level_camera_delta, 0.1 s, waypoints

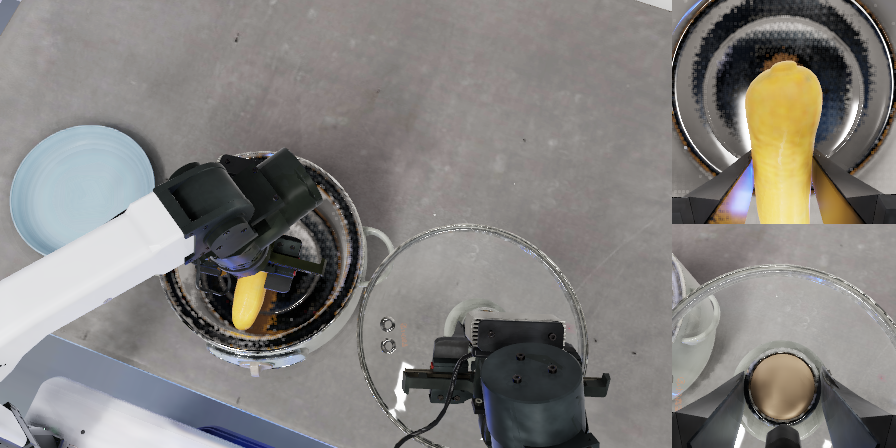R 140 577 45, 2 80 60, 100 1 -5, 45. L -95 695 132, 2 100 1, 97 -2 -24, 34. Camera 806, 0 97 26, 100 0 0

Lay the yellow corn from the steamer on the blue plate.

R500501499500500500455 L498470504499500503466
